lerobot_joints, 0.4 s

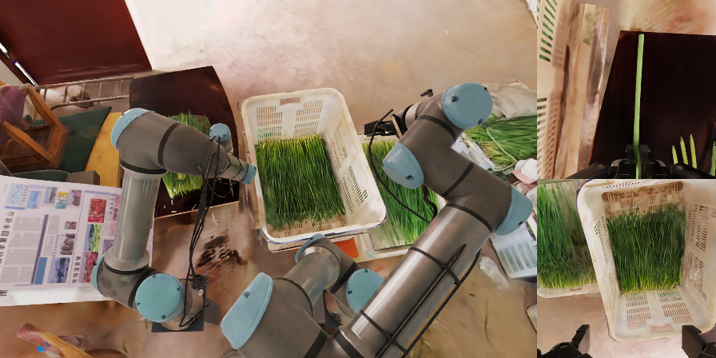R joints 46 -126 110 -94 -69 -41, 377 -326 606, 47 3 -88, -1 100 3, 88. L joints 65 -44 108 -154 -90 -39, 579 157 37, 0 0 -100, -24 97 0, 6. Camera -97 8 1248, 47 -3 -88, -2 -100 2
{"right_j1.pos": 45.8, "right_j2.pos": -126.1, "right_j3.pos": 110.5, "right_j4.pos": -94.1, "right_j5.pos": -69.4, "right_j6.pos": -40.7, "right_grip.pos": 100, "left_j1.pos": 65.4, "left_j2.pos": -44.1, "left_j3.pos": 108.4, "left_j4.pos": -154.2, "left_j5.pos": -90.0, "left_j6.pos": -38.6, "left_grip.pos": 7}

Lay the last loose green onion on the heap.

{"right_j1.pos": 45.8, "right_j2.pos": -126.1, "right_j3.pos": 110.5, "right_j4.pos": -94.1, "right_j5.pos": -69.4, "right_j6.pos": -40.7, "right_grip.pos": 100, "left_j1.pos": 67.0, "left_j2.pos": -51.5, "left_j3.pos": 110.5, "left_j4.pos": -148.9, "left_j5.pos": -90.0, "left_j6.pos": -36.7, "left_grip.pos": 7}
